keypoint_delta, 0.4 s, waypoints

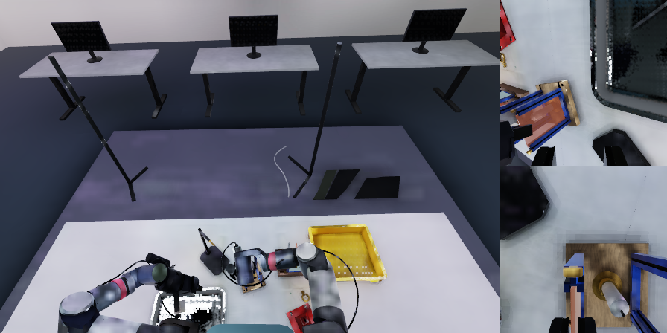R -78 1199 434, -9 95 29, 95 0 31, 3. L -267 1127 327, 57 82 0, -82 57 1, 29. Camera 1337, -2 73 69, 100 3 0

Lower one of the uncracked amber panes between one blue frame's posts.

R500505500504500501496500499 L500500500496502500504497500
